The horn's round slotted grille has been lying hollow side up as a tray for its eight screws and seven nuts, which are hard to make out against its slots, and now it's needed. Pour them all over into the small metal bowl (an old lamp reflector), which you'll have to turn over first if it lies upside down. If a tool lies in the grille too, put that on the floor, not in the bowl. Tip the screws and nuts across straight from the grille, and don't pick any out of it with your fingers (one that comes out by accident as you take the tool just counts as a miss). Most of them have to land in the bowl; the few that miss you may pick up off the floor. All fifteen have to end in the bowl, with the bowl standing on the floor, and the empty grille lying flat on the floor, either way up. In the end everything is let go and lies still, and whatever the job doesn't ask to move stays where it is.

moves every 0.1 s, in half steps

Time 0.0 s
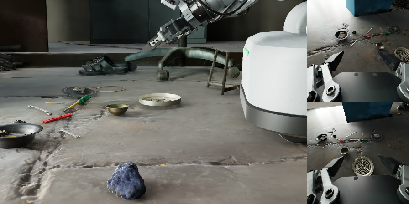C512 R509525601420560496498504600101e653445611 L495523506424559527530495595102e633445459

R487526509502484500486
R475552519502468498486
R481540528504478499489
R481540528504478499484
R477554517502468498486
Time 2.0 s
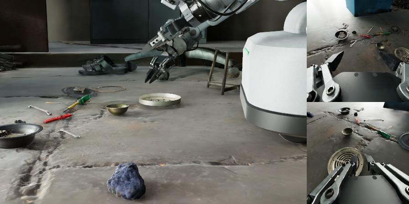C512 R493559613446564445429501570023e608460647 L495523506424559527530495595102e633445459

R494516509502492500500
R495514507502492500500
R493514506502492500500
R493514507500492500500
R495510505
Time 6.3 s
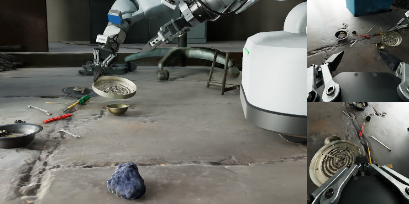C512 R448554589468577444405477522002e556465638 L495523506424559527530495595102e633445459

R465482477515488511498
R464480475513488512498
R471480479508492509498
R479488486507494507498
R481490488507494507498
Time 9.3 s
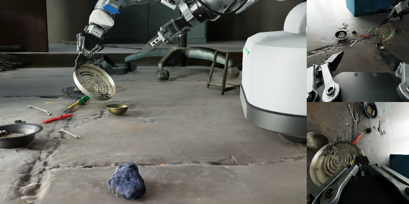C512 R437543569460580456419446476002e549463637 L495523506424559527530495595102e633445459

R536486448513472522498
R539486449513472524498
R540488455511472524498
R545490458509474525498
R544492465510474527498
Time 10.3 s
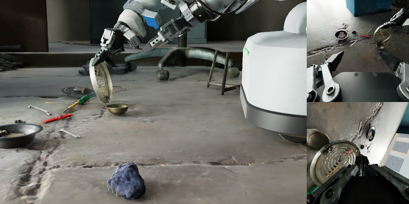C512 R454536552443564448473426439002e564461647 L495523506424559527530495595102e633445459

R552500485502480530498
R553502489502482530498
R552508494501484526498
R546508497501486526498
R543508501501490524498
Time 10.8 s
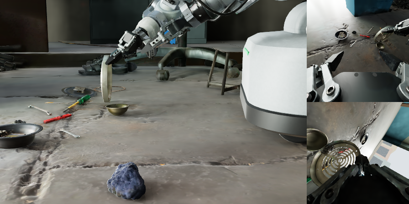C512 R465535549435547440503423436002e572460652 L495523506424559527530495595102e633445459

R544510505499492525498
R542512504499494525498
R540516506499496525498
R540516506499500525498
R538518508499500525498
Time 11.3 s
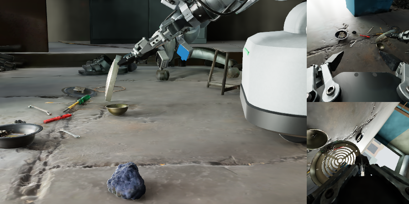C512 R473535550428529437525426438002e579461651 L495523506424559527530495595102e633445459

R540520504499500525498
R536520505499502527498
R534522505500502522498
R530524506500500518498
R522520506499500516498
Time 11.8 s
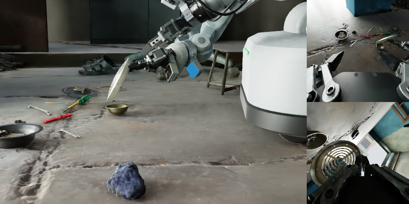C512 R481537550424511436541432439002e584465646 L495523506424559527530495595102e633445459

R513518505502502508498e529518474
R511516506501502506498e535518472
R512510508500502508498
R514514507500502510498
R516516507500500512498e525520464
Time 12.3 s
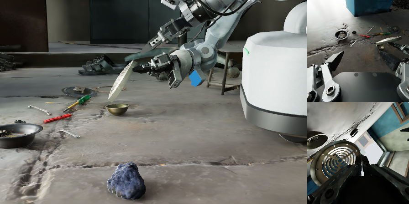C512 R483539550423504436548437439002e589469640 L495523506424559527530495595102e633445459

R513514505500500508498e529520463
R506514511
R502508508
R500504502
R502504502
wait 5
R498482511491504487498
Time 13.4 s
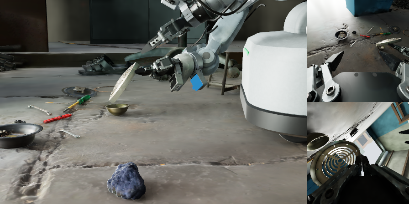C512 R485540551422503437547436439002e593471637 L495523506424559527530495595102e633445459

R497462523485510475498
R496450529482512471498
R495448524478510472498e541470532
R494458522478510472498e536474525
R491466528479512469498
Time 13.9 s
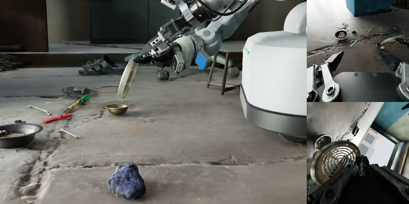C512 R483533559419515444520417448002e601464645 L495523506424559527530495595102e633445459

R492474530479510469498
R494476530480510471498
R494484532482510471498
R494488532481510469498
R492488532480510471498
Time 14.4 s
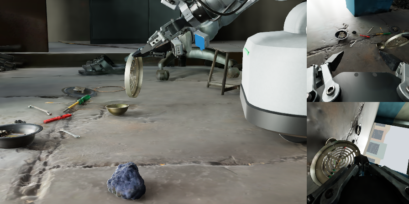C512 R482530568420529448491407463002e604458651 L495523506424559527530495595102e633445459

R492488532480510471498
R493494534481510469498
R493496534481510469498
R493500534482510471498
R495504536482510471498
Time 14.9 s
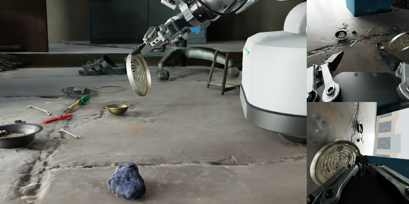C512 R481530576425542449462409482002e604453656 L495523506424559527530495595102e633445459

R495508538481512469498
R495510536481512469498
R495512536482510471498
R493514538482510471498
R494522542482510471498
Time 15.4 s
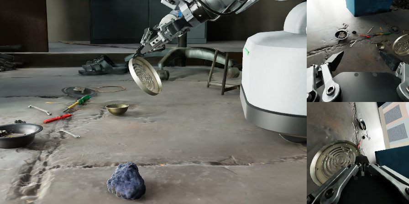C512 R481535585434553447436423502002e603451658 L495523506424559527530495595102e633445459

R494524540482510471498
R497528544483512469498
R497528544484512471498
R500532541482510471498
R502538540481510469498
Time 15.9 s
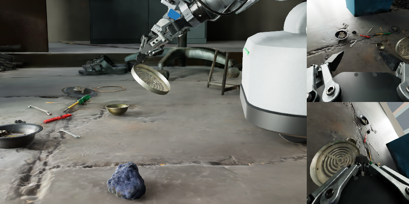C512 R482543594445561443419446520002e599451659 L495523506424559527530495595102e633445459

R502542540481512469498
R502544538481512469498e479522486
R506550538481512469498
R506552538481512469498
R508560539483512469498
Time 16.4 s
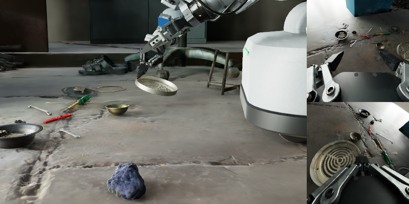C512 R484555602457565437410475536002e593456655 L495523506424559527530495595102e633445459

R508560537484512471498
R507540523490508482498
R506534519493506485498
R505532513491504486498
R503532514491504487498
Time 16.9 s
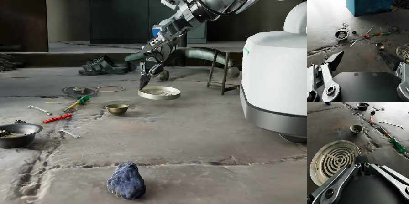C512 R487565607464565433410494543002e586461651 L495523506424559527530495595102e633445459

R503526516494504489498
R502522510496504493498
R499518504
R500514500
R498514500498500498498
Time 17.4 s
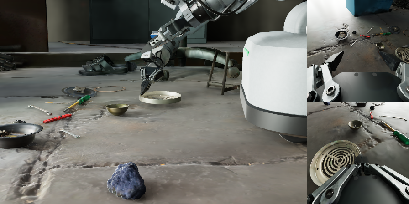C512 R487570608465565432411499545002e582463649 L495523506424559527530495595102e633445459

R498514502
R498514502
R500508502
hold
hold
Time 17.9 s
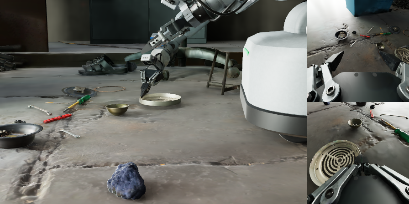C512 R487572609466564432411500545002e580464648 L495523506424559527530495595102e633445459

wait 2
R500502500500500498522
R500500500500500498522
R500498500500500500518
R498498500500500500506
hold
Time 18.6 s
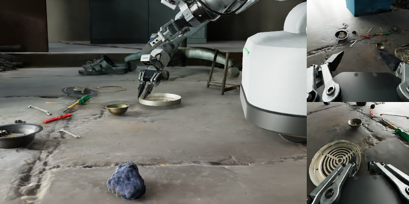C512 R487572608466564431410500545022e580463648 L495523506424559527530495595102e633445459

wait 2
R500462502500500500509
R500424502500500500509
R495414495500500502529
R494426479498498502525
R494436473498498502540
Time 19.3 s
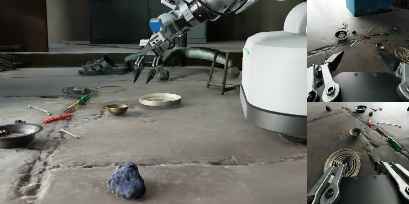C512 R487557608466565432411501545054e587458655 L495523506424559527530495595102e633445459

R493438477500498500528
R492438479500500500540
R492436479498500502529
R497462486498498502519
R501486494500498500506
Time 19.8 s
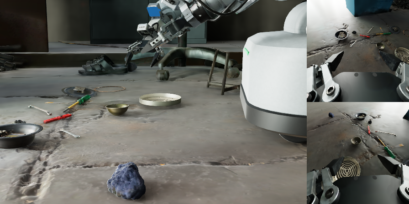C512 R485544604466564432411500545100e590453659 L495523506424559527530495595102e633445459

hold
hold
hold
hold
hold
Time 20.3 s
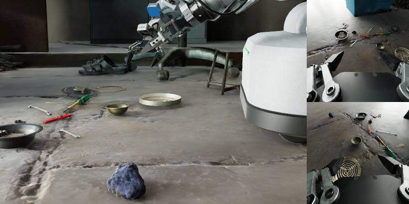C512 R485544604466565432411501545100e590453659 L495523506424559527530495595102e633445459

hold
hold
hold
hold
hold
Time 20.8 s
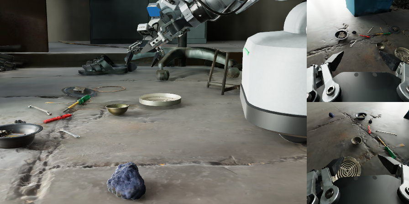C512 R485544604466565432411501545100e591453659 L495523506424559527530495595102e633445459

hold
hold
hold
hold
hold
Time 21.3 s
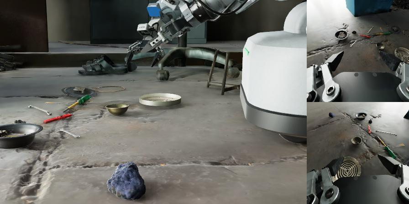C512 R485544604466565432411501545100e591453659 L495523506424559527530495595102e633445459

done
